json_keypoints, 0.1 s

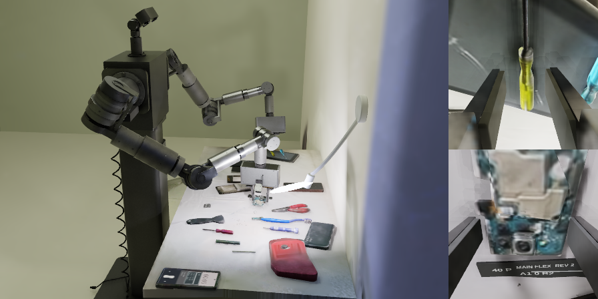R 485 -34 24, 2 19 -98, -99 16 1, 51. L 526 536 42, 8 -37 -93, 98 21 0, 23. Camera 511 -1777 869, -9 93 -34, 100 10 0
{"right": {"points": [482.3, -56.3, 142.2, 520.2, -39.3, 24.1, 449.9, -28.2, 24.7]}, "left": {"points": [515.9, 579.9, 153.5, 546.5, 540.2, 42.4, 504.6, 531.1, 42.4]}}

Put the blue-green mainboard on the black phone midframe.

{"right": {"points": [453.8, -35.2, 168.3, 482.5, -14.8, 50.2, 427.0, -10.1, 50.7]}, "left": {"points": [510.4, 595.1, 194.0, 557.0, 559.0, 82.9, 483.3, 542.8, 82.9]}}
